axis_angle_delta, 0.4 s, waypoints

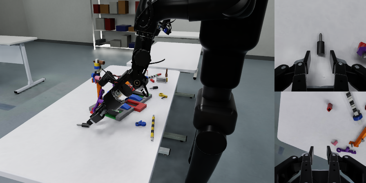R 495 -389 194, 46 14 -88, -53 83 -15, 31. L 461 329 39, 69 19 -70, 26 -97 0, 39. Camera 28 912 470, 34 -85 -40, -93 -37 0

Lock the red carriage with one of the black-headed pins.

right position: 0.0 0.0 0.0; gripper: 3.1
left position: 2.1 0.5 -2.1; rotation: 0.24 0.73 -0.64 0.2; gripper: 3.8
